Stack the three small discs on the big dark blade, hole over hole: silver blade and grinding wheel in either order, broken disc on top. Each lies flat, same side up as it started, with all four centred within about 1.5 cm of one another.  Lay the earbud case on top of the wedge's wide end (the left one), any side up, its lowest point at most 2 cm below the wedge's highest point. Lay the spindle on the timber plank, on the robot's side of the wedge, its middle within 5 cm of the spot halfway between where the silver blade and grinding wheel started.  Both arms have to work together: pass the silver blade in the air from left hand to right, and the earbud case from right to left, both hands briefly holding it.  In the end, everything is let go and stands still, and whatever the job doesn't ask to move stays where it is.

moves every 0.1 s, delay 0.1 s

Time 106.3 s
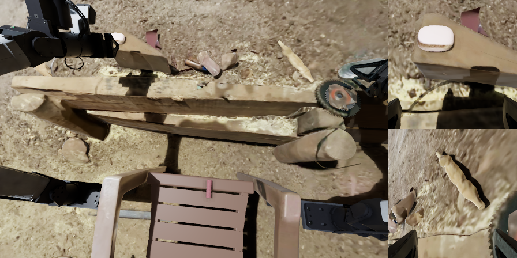C570 R631615342462550577571570490064 L418601364506566575600500493087

R484521519489486477500
R485521519489486476500
R485523518489486476500
R485524517489486476500
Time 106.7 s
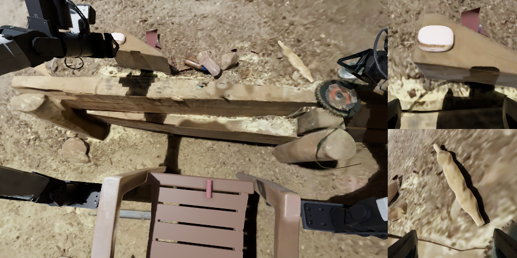C570 R626615352463560571586552501064 L418601364506566575600500493087

R485526516489485476500
R486527517490485475500
R486528516490485475500
R486529516489485475500
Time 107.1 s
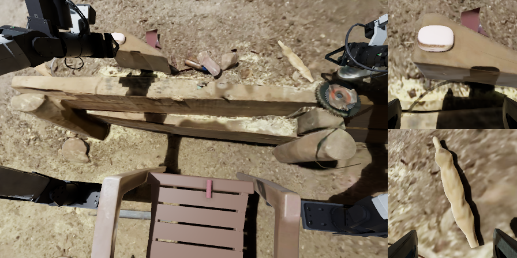C570 R622618362468569564594531514064 L418601364506566575600500493087

R486531516489485475500
R487531516489485475500
R488534512489486476500
R490534509489488478500
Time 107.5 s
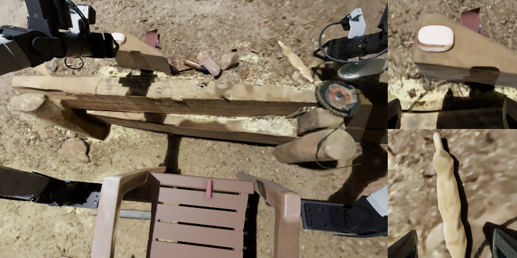C570 R617621372475577559595509528064 L418601364506566575600500493087

R493531502490491482500
R495530499490494486500
R497528497491496489500
R497526498492497492500
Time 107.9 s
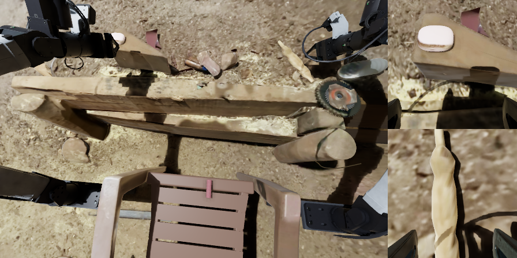C570 R615627377481581555593496537064 L418601364506566575600500493087

R496525496492498493500
R495524496492498494500
R495520495492499495500
R495520495493499496500
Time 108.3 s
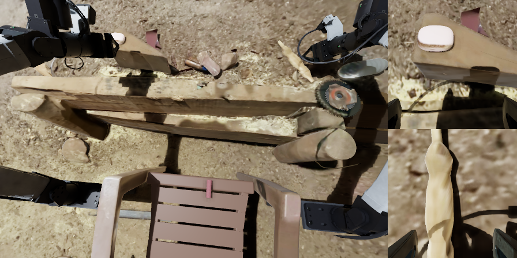C570 R615630378484582554592492539064 L418601364506566575600500493087

R495522494493499497500
R495523494493500497500
R495521494493500497500
R495518494494500497500
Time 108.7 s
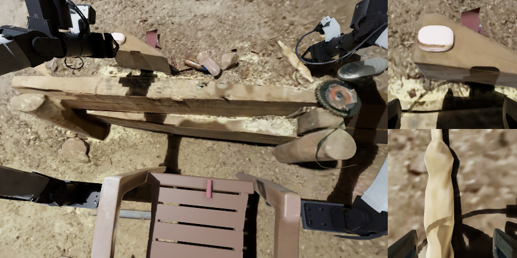C570 R615632379484583553592492540064 L418601364506566575600500493087

R495514495494500497500
R496513495495500497500
R496513495494500497500
R496514493494500497500
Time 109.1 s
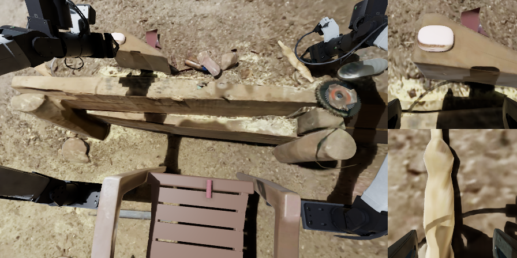C570 R615632379484583553592492539064 L418601364506566575600500493087

R496513493494500498500
R497510493495500499500
R500507495497500499500
R501503498
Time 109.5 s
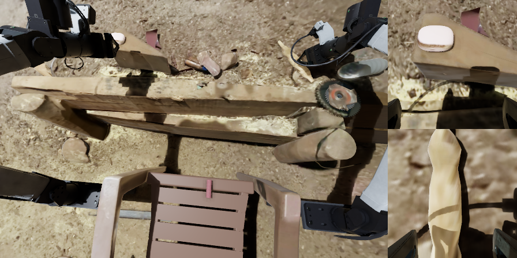C570 R613635378486586549591492540064 L418601364506566575600500493087

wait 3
R498501500
R496504500
R493511501
R491517502500501500500
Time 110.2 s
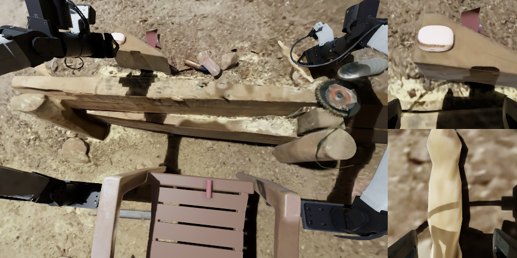C570 R613636377486586549591492540064 L418601364506566575600500493087

R490524506
R492528510
R495527512
R498519515503502501500
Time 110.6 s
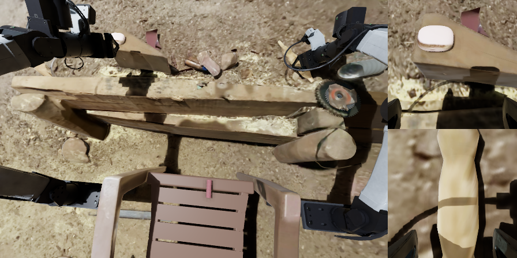C570 R610643377486588545591493542064 L418601364506566575600500493087

R499504518505503501500
R499498517506502501500
R499499512505502501500
R499499509504502501500
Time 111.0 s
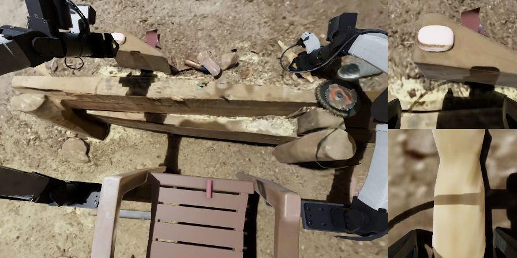C570 R610647379487588545591492542064 L418601364506566575600500493087

R499499508504502501500
R499499508504502501500
R499499508504502501500 L502500500499500499500
R499499508503502501500 L504500499499500498500
R499501506503502501460 L510500498496501495482
R499502504502501501460 L517500496493502492482
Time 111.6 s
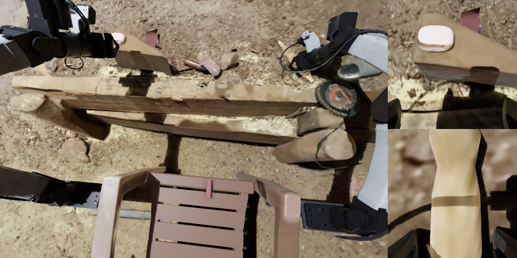C570 R610647380487587547591492541056 L419601364506566575600499493083

R499501503501501501473 L524501494490503489490
R499503500500500500488 L528499492489503487500
R499501500500500500488 L530500490487504486500
R499498501501500500488 L529501489486503486500
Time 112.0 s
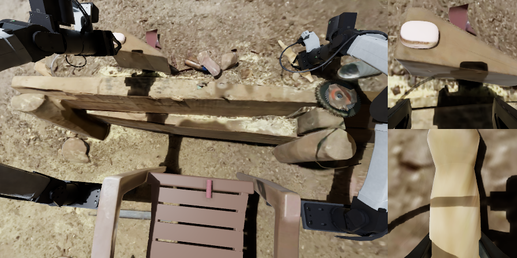C570 R610647381487586548592492539032 L424600364514570571599489491070

R497487502503499500490 L529502488486503486500
R496476504505499500490 L530503486485504486500
R494462505507499500490 L530503486485504486500
R491449507509498501490 L530502486485504486500
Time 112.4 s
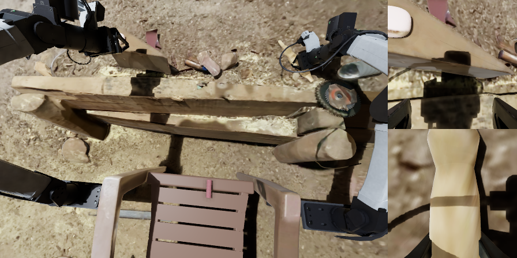C570 R610647381487587549592491539032 L432601363525574563596475490070

R480440503509499504490 L529502486486504486500
R471430500508499507490 L528501486486504487500
R476433500508499507490 L521501488489503490500
R481438499507499507490 L516500490491502493500
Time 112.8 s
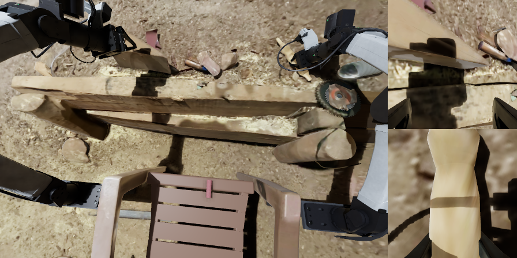C570 R605642382486585550592492539032 L439601361536576554592463490070

R476446492503499509490 L515500490491502493500
R469450485500500513490 L518499491491503493500
R458448480498499515490 L520499491490503492500
R463449483499498513490 L517499490491503493500
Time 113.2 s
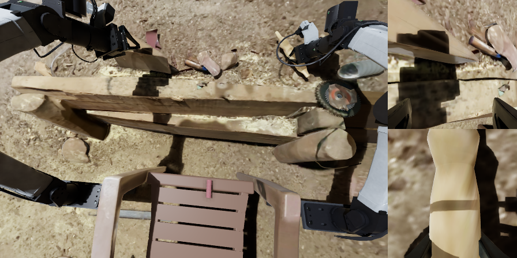C570 R599637381482584551593498537032 L442601360542576550590456491070

R461449482499498514490 L517499489491503493500
R462450480498499516490 L518499489491503492500
R459449477497500517490 L520499490490503491500
R466452480498500515490 L517499491491503493500
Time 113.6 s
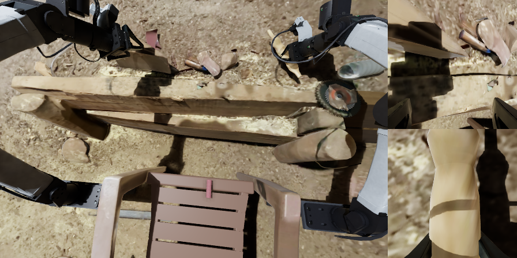C570 R588632377473584547593509537032 L446601359548576545586450493070

R463452479498499515490 L517499490491503493500
R461453478497499516490 L518498489491503492500
R457454475496500518490 L520498489490503491500
R465456478497499515490 L518498490491503493500
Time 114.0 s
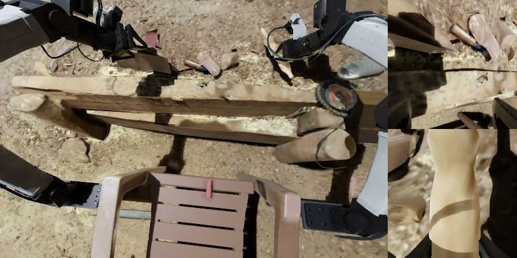C570 R577628374464582544591521535032 L450602358553574540583444494070

R463455477498499516490 L518498490491503493500
R462454478498499517490 L518498489490503492500
R458452476497500518490 L520498489490504491500
R464452483500499516490 L517499490491503493500
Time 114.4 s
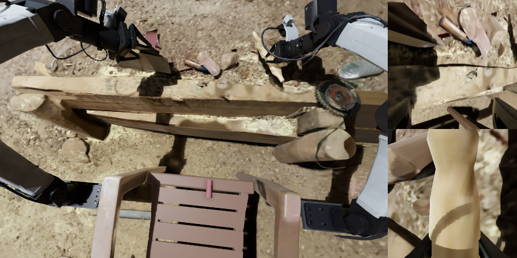C570 R567626368456581538589534531032 L454602357559573535578438496070

R461451484501499516490 L517499489491503493500
R460451484501499518490 L518497489491503492500
R456451482501500519490 L520496490490504491500
R464451486503499517490 L518496491492504493500
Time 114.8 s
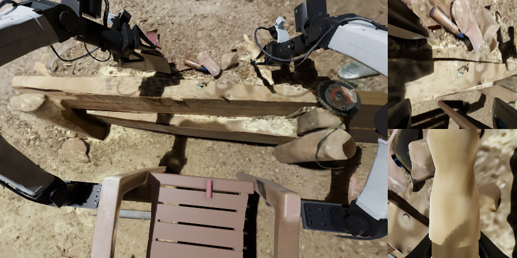C570 R556624363448579534585545526032 L458602355564571530574433499070

R462450486503499518490 L518497491491504493500
R460449487503499519490 L519497489491504492500
R456449485502500520490 L520497489490504491500
R463451488503499518490 L517497490491503492500
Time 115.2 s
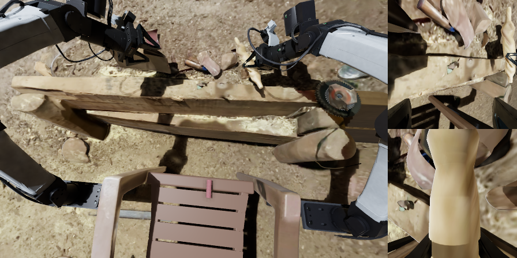C570 R545623358440574531580556522032 L462602354569568525570429501070

R461451487503499519490 L518496491492503492500
R461450487503499520490 L519495492492503491500
R457450485502499521490 L522494493492504490500
R464449488504498518490 L519494495494504491500
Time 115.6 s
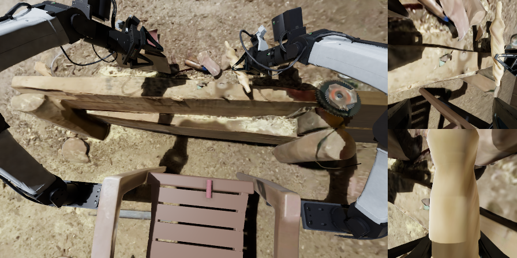C570 R534623354433568529574566516032 L465603352573565520566425506070

R461448487504498519490 L520493495494504491500
R461448487504499520490 L520491495494504490500
R457449485503499522490 L523491495494504489500
R464450488504498519490 L519491495495503491500
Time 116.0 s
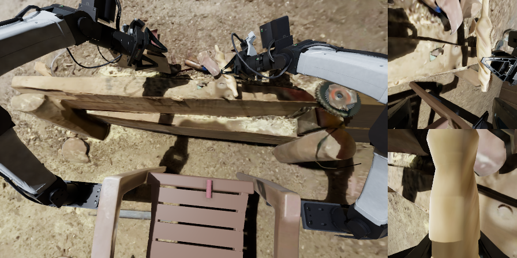C570 R522623349426562527566574511032 L469603351577561515561421510070

R462449488505498520490 L520492495495503491500
R463450490505499520490 L520493495494504491500
R464453489504499519490 L520495495494504491500
R467454490504498517490 L519497495494504492500
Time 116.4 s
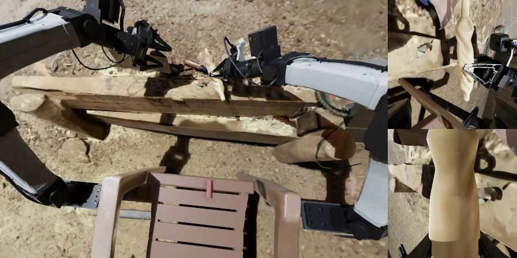C570 R511622345420554526557582506032 L473603350582557511555418513070

R471456493505498515490 L519496496496503493500
R477461495505498513490 L519496497497503494500
R481467496505498511490 L518497497497503495500
R484471497505498509490 L516499497497503496500
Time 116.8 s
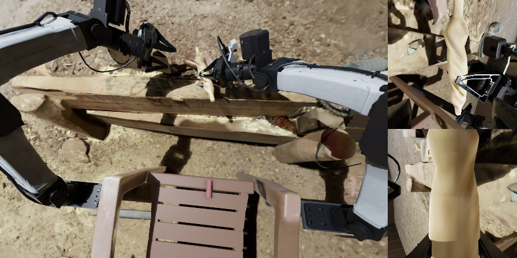C570 R503617342415546526549587505032 L477603350584553509552416515070

R486475498505498507490 L514498498498502496500
R488478498505498506490 L513496499499502496500
R491479500505498506490 L511494499499502497500
R491480502506498505490 L511497498499503497500
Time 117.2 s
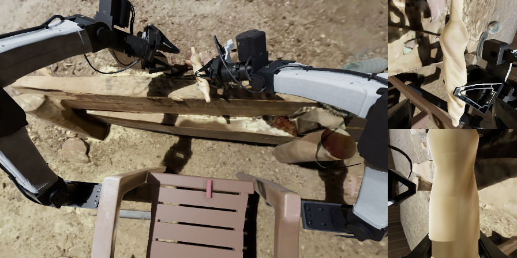C570 R499615341414544526546589504032 L479604350585552508551415517070

R490481503506498505490 L513499498499503498500
R489482503506498504490 L514499498499503498500
R490480503507498504490 L512497498500502498500
R492476505507499505490 L509495499500502498500
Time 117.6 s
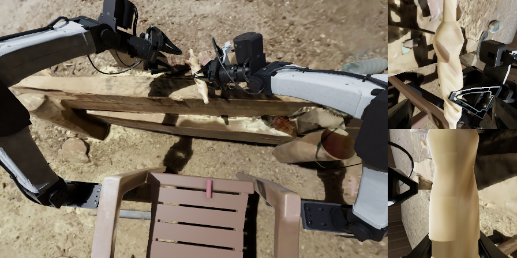C570 R498617340413544525546589503032 L481606349585552507551415517070

R494473506508499505490 L506495500
R496473507508500505490 L505496500
R496474508508499504490 L505496500
R496474507508499504490 L505496499
